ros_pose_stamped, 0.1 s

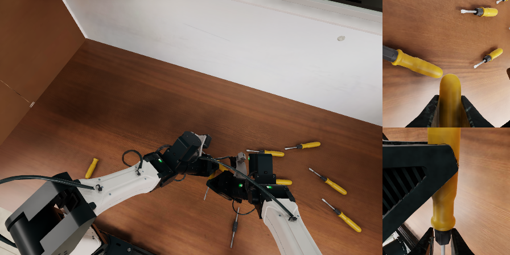R 289 -18 90, -4 72 -70, 0 -70 -72, 14. L 349 -5 86, 38 -64 -67, 1 -71 70, 17. Camera 164 3 771, 38 15 -91, 36 -93 0
right_pose: {position: {x: 0.2887, y: -0.0177, z: 0.0900}, orientation: {x: -0.921, y: -0.009, z: 0.016, w: 0.389}}
right_gripper: {position: 0.0143}
left_pose: {position: {x: 0.3486, y: -0.0050, z: 0.0858}, orientation: {x: 0.909, y: 0.079, z: 0.176, w: 0.369}}
left_gripper: {position: 0.0167}

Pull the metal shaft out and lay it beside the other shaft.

right_pose: {position: {x: 0.2703, y: -0.0173, z: 0.0906}, orientation: {x: -0.921, y: -0.009, z: 0.019, w: 0.390}}
right_gripper: {position: 0.0000}
left_pose: {position: {x: 0.3493, y: -0.0048, z: 0.0859}, orientation: {x: 0.909, y: 0.080, z: 0.176, w: 0.368}}
left_gripper: {position: 0.0000}
